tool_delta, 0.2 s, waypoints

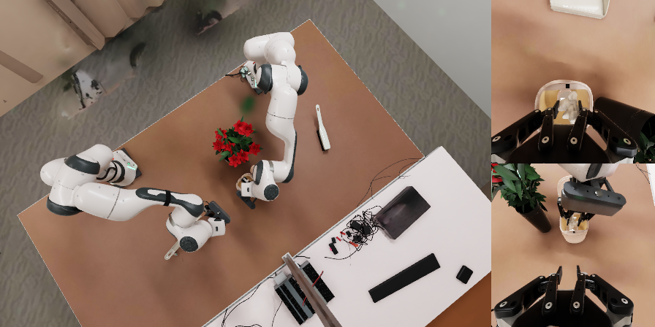R -131 1247 -69, 25 92 31, 72 4 -70, 37. L 9 1346 62, -28 95 11, -69 -29 66, 46. Camera 1472, 0 99 14, 100 0 0

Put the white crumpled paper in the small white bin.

R500500500500500500499 L492501510500500503461
